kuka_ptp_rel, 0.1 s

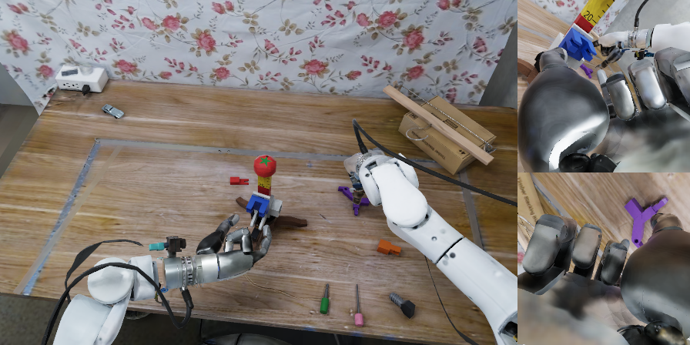R joints -23 -49 -50 -101 -56 -21 50, 609 -243 64, 0 0 -100, -100 5 0, 40, tips 29 -134 247, 28 -186 247, 29 -143 144, 51 -138 138, 63 -148 117. L joints 75 19 9 -120 -173 1 57, 449 9 164, 95 -30 0, -30 -95 0, 55, tips -49 138 232, -47 203 231, -14 157 133, 6 159 130, 23 168 117. Camera 36 -36 891, 60 4 -80, 6 -100 0

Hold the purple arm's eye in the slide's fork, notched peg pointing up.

R: PTP_REL {A1 -0.21, A2 -0.25, A3 0.09, A4 1.13, A5 0.48, A6 0.80, A7 -1.44}
R: GRIP(38.3)
L: GRIP(57.5)
